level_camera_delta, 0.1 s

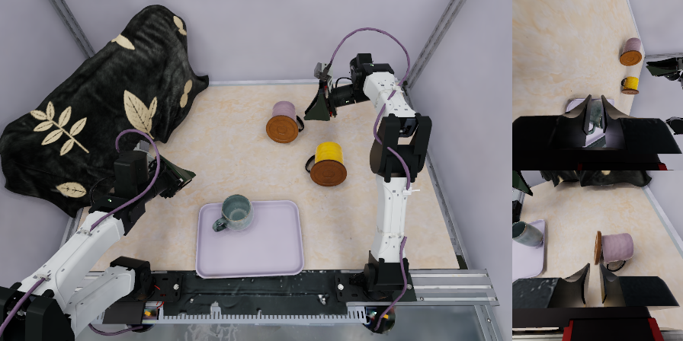R 143 717 605, -92 38 8, 16 18 97, 21. L -209 724 391, 33 57 75, 65 -71 26, 19. Camera 855, -2 87 49, 100 2 0

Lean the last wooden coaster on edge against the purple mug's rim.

R495453501505499504499 L500500500500500500501
